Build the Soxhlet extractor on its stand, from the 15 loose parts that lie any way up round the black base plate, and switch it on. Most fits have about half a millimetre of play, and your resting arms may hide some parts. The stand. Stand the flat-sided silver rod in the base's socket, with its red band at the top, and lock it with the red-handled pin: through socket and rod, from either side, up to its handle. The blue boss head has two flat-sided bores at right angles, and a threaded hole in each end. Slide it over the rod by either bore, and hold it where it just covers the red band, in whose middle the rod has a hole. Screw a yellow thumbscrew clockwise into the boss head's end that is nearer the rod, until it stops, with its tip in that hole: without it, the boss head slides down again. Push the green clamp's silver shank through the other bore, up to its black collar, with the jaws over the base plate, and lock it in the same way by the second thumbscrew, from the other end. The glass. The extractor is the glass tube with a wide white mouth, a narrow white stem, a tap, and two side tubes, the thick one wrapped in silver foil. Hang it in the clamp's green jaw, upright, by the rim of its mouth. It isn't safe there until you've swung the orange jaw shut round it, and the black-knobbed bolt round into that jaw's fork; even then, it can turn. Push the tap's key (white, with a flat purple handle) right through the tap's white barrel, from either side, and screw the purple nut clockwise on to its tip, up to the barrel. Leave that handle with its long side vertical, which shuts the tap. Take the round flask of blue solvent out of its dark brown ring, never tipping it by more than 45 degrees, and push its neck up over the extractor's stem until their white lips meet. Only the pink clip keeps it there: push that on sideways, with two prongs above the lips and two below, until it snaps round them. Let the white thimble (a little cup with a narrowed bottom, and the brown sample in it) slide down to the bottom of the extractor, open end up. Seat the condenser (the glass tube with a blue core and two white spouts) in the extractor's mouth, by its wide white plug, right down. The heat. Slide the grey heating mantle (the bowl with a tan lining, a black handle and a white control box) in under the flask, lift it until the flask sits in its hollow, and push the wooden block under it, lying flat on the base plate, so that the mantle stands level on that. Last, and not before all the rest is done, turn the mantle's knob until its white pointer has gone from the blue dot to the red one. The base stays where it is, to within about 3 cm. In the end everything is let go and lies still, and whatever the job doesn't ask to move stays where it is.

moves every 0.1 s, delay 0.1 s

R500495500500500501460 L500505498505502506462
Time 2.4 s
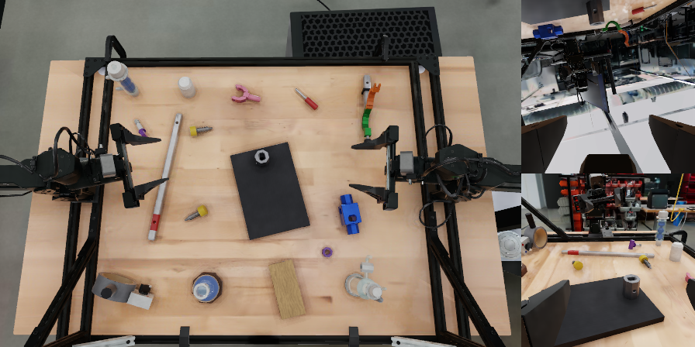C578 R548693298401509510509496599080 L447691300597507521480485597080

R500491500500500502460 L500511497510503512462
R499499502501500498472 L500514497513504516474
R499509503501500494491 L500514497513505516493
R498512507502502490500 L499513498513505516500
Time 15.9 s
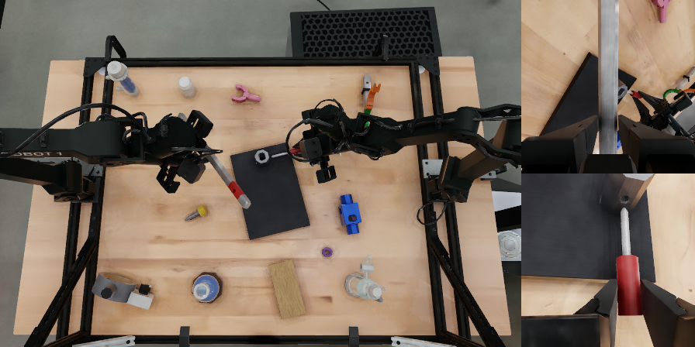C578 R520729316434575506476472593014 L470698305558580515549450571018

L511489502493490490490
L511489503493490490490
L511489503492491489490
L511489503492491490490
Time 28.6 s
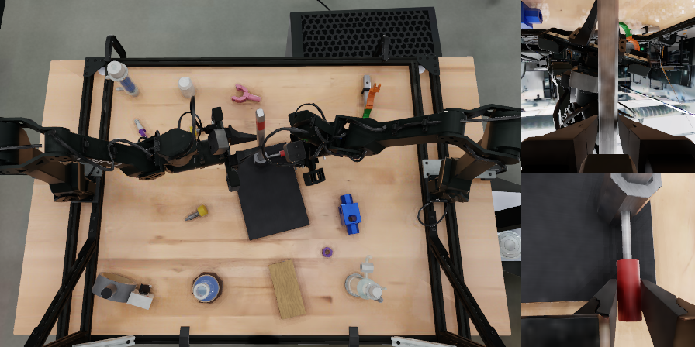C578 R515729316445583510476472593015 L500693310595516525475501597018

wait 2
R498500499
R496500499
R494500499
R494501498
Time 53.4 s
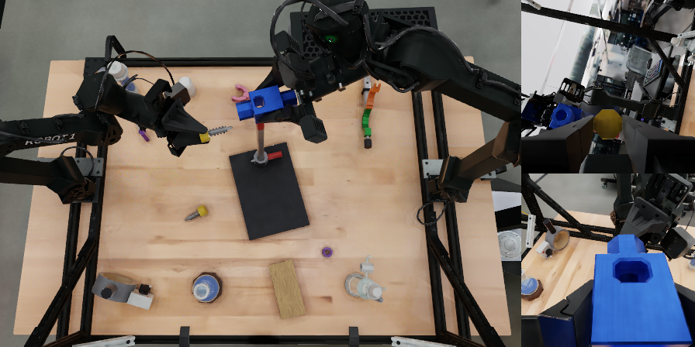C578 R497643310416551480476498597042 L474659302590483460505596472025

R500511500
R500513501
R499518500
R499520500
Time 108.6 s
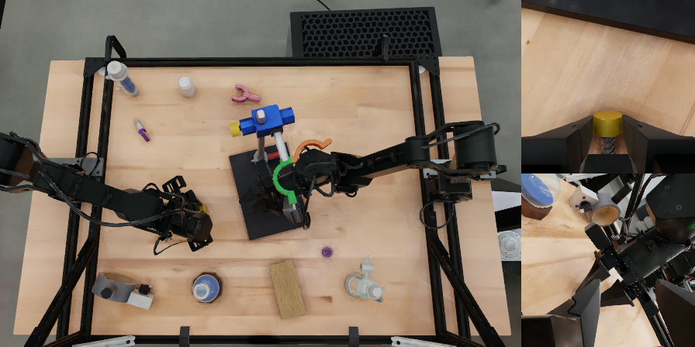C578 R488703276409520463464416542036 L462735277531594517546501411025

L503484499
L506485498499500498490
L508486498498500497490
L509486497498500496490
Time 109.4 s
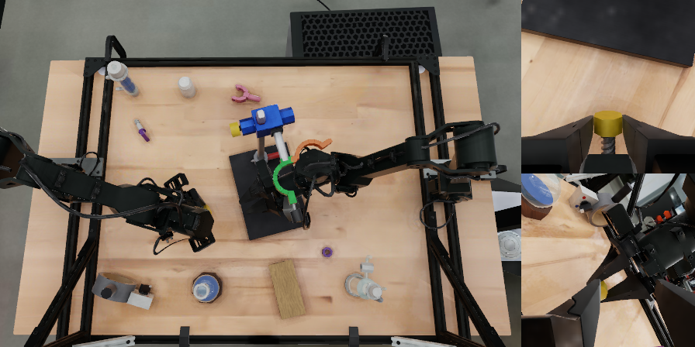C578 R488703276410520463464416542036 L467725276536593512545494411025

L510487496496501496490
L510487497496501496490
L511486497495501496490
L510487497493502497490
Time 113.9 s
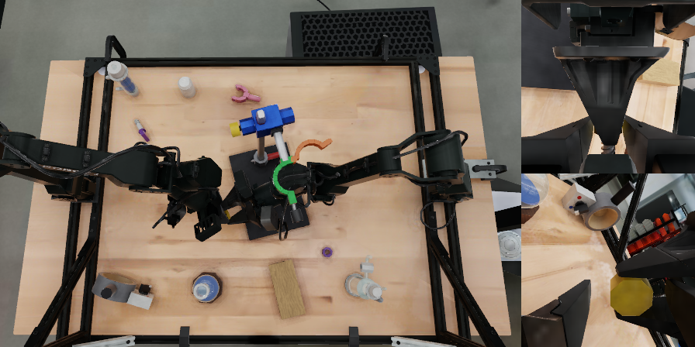C578 R476706271409519462465416541050 L479708271552579466525448418025

R501499501499500501460
R501500501500500500462
R500500500500500500476
R500500500500500500476
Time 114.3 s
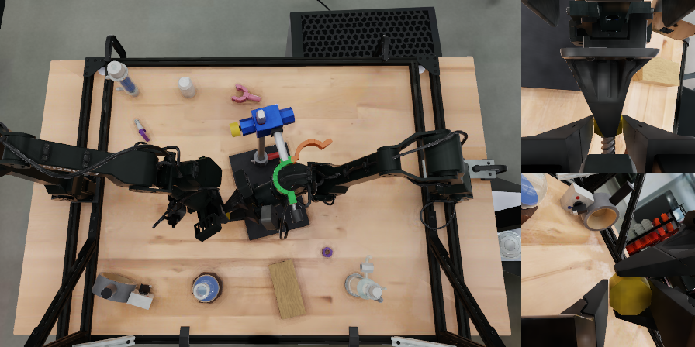C578 R477706271409518462466416542026 L479708271552579466525448418025

R500499500500500500476
hold
L499500500500500500522
L499500499500501500522
L500500500500500500519
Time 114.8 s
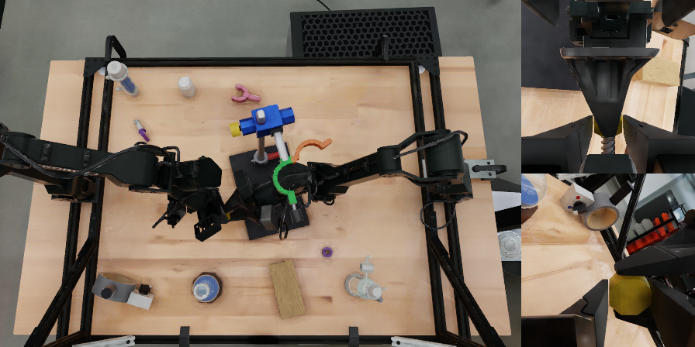C578 R477706271409518462466416542026 L479708271552579466525448418043

hold
hold
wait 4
L497495502
L494491505
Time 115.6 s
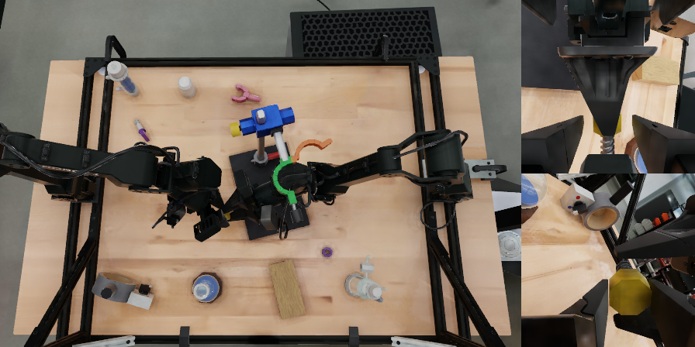C578 R477706271409518462466416542026 L479708271552579466525448418046

L493489505
L493489505
L492489505
L493489505
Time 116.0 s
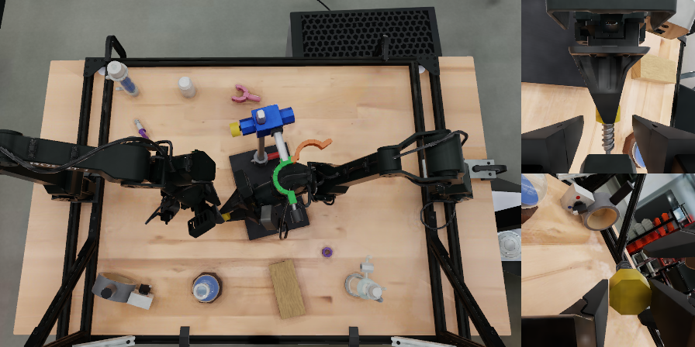C578 R477706271409518462466416542026 L476704273552579466525448418046

L493489505
L493489504
L496493503
L499497501
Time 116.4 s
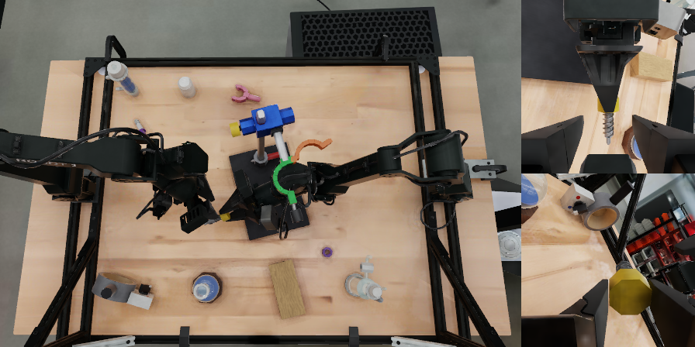C578 R477706271409518462466416542026 L474700274552579466525448418046

hold
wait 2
R515502504506498503490
R529504508512495506490
R527504508511495505490
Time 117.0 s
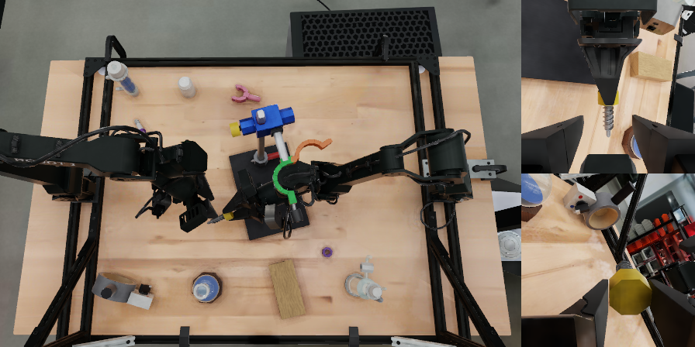C578 R482707273410518461468412534026 L474700275552579466525448418046

R526500509512496506490
R530498513514496507490
R521499511511497506490
R520497511511497505490
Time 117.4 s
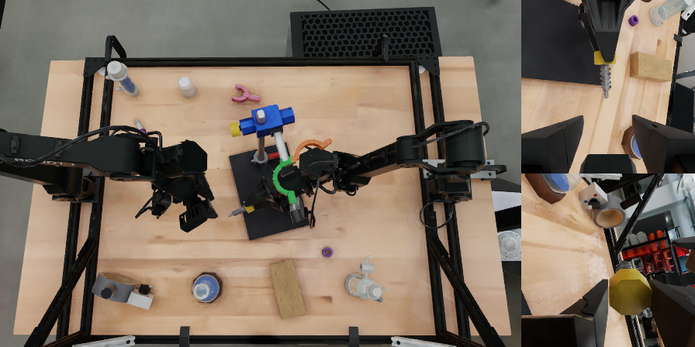C578 R491706277411517459473406519026 L474699275552579466525448418046

R525494515515496507490
R529495521519496508490
R527494521519497508490
R525493521518498507490
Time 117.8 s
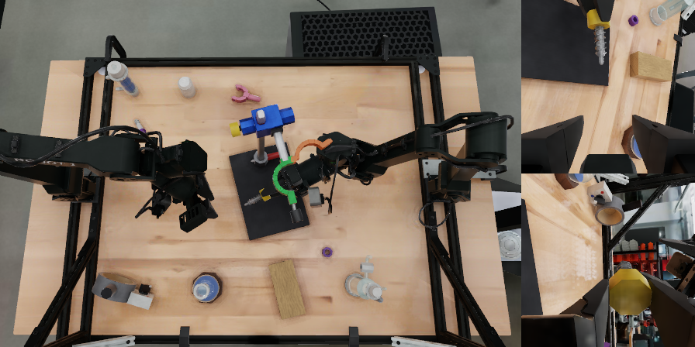C578 R501703283411517457482402498026 L474699275552579466525448418046

R524492522519498507490
R523493523519498507490
R522492523519498507490
R522491523519498507490
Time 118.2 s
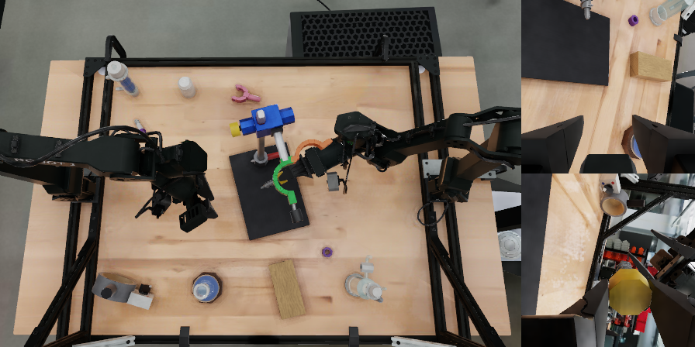C578 R511699293411519459494405469026 L474699275552579466525448418046

R522490522519498507490
R521488521519498508490
R520487520519499508490
R519485519518499508490
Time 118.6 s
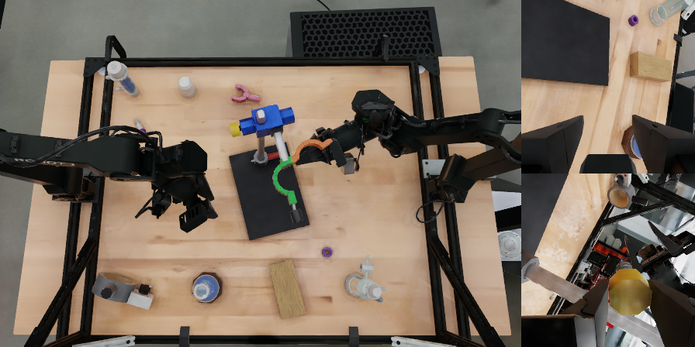C578 R520694302410519461505416446026 L474699275552579466525448418046

R518483518518499509490
R517480516518500510490
R515478515518500510490
R513475513518501510490
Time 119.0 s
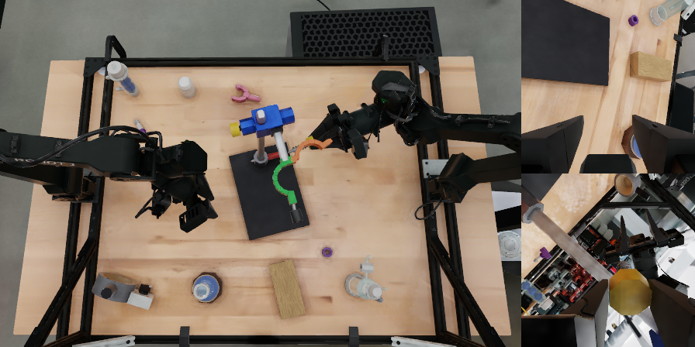C578 R526687309408516465516433428026 L474699275552579466525448418046

R511472513518501511490
R508469512517501511490
R506466512516501511490
R503462510516502512490
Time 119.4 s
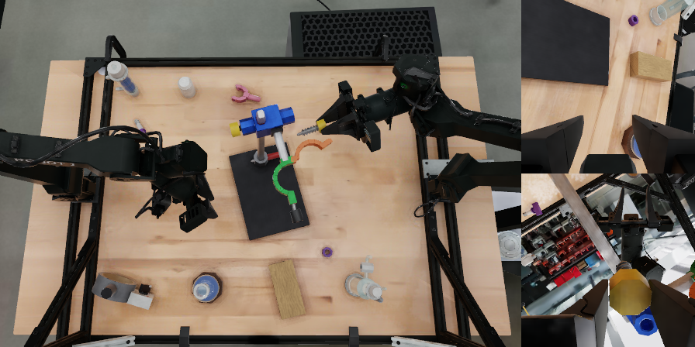C578 R529677314406510469523452415026 L474699275552579466525448418046

R502458509516502513490
R497465506512502510490
R493472503509502507490
R494486499504500504490
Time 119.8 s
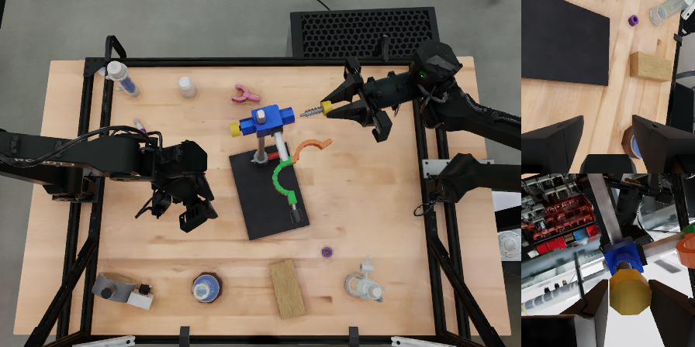C578 R528661317404501472527473407026 L474699275552579466525448418046

R498496501
R500501500
hold
hold
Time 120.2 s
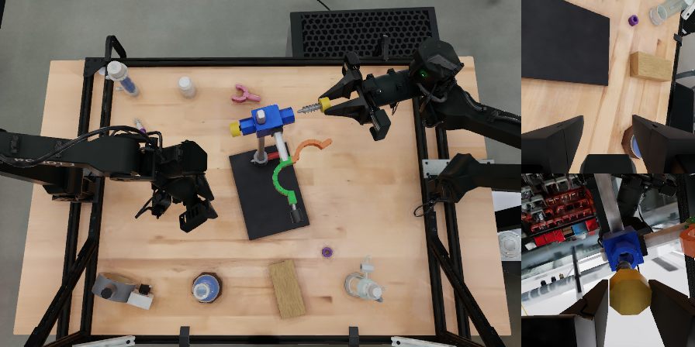C578 R528660317404499472527475407026 L474699275552579466525448418046

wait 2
R496499499
R493499497
R493498497
R494499498
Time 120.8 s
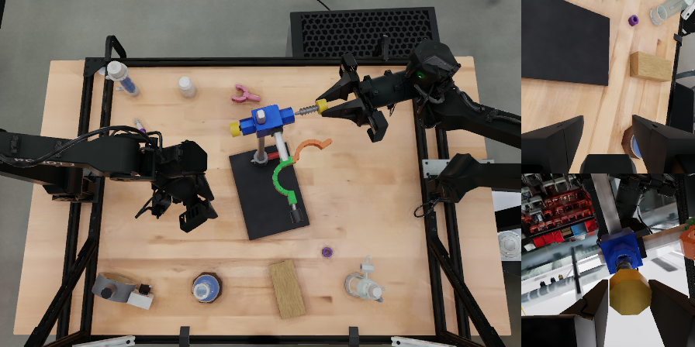C578 R526660316404500472527475407026 L474699275552579466525448418046

R496499499500501501490
R496499499
R496499498
R495499498
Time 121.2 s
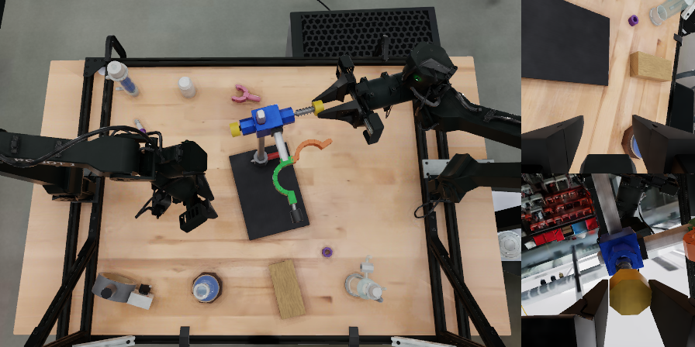C578 R524660316404499473527476407026 L474699275552579466525448418046

R496499499
hold
hold
hold
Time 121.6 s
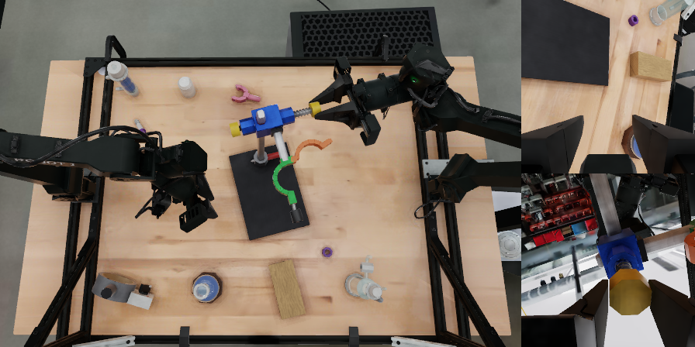C578 R523659315404499473527475407026 L474699275552579466525448418046

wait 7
R498501499492500499490
R497501499485499497490
R496501499481499495490
R496499500481500495490
R496500499496500499490
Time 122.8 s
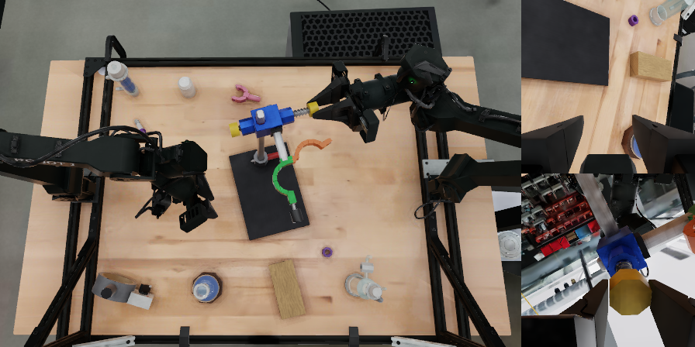C578 R522659315404498473525454415026 L474699275552579466525448418046

R496499499511500503490
R496500499519501505490
R496500499519501505490
R498501499511500503490
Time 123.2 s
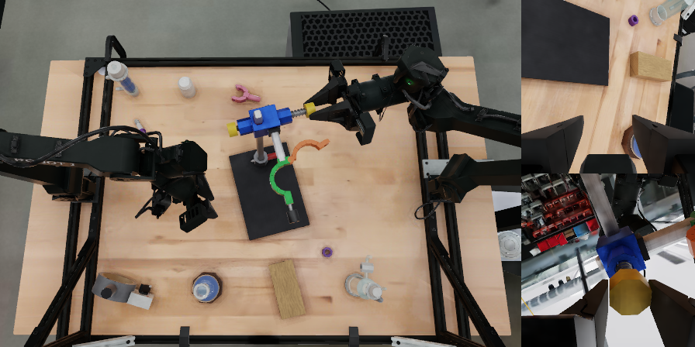C578 R520659315404498473526471408026 L474699275552579466525448418046

R499501500504500501490
hold
hold
hold
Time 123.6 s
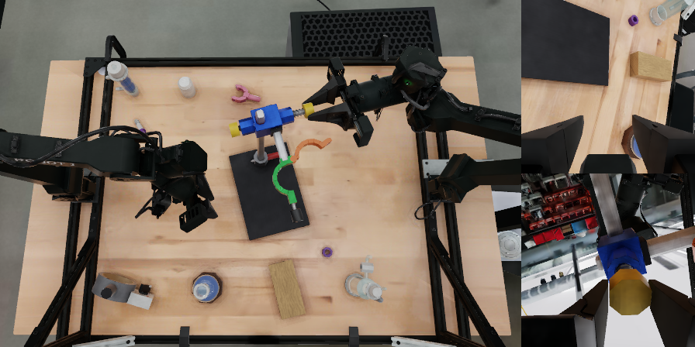C578 R520659315404498473526475407026 L474699275552579466525448418046

R497500499
R495499498
R494500498
R494500499
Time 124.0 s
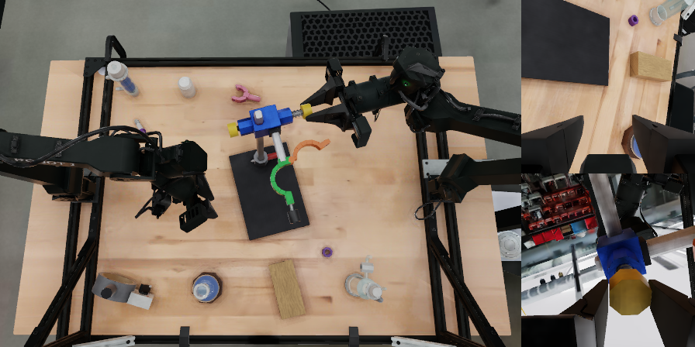C578 R519659314404498473527475407026 L474699275552579466525448418046

R496500500
R496499499500499500490
R495500499
R495499498
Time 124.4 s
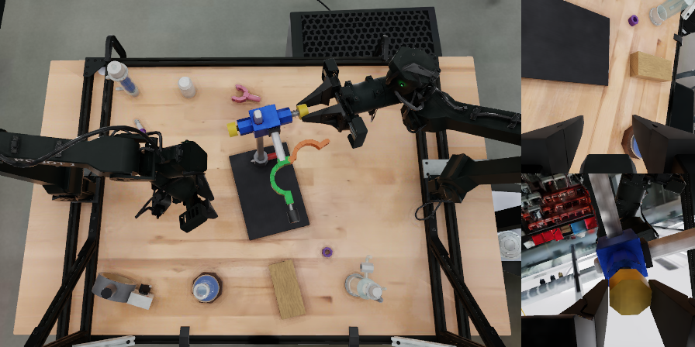C578 R517659314404498472527475407026 L474699275552579466525448418046

R498500500
hold
hold
hold
